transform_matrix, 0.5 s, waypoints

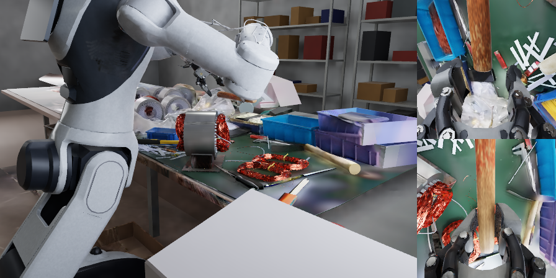R 449 -129 232, 35 49 -80, 94 -17 31, 24. L 466 61 249, 46 -37 -81, -82 17 -55, 57. Camera -448 -1048 396, 60 76 -24, 79 -62 0
right matrix: -0.013 0.935 0.353 0.449 0.852 -0.175 0.493 -0.129 0.523 0.307 -0.795 0.232; gripper: 0.024
left matrix: -0.343 -0.816 0.464 0.466 -0.913 0.174 -0.369 0.061 0.220 -0.551 -0.805 0.249; gripper: 0.057

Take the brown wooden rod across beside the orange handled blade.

right matrix: 0.130 0.909 0.396 0.437 0.830 -0.319 0.459 -0.207 0.543 0.269 -0.795 0.218; gripper: 0.000
left matrix: -0.298 -0.836 0.461 0.451 -0.923 0.130 -0.362 0.082 0.243 -0.533 -0.810 0.262; gripper: 0.058
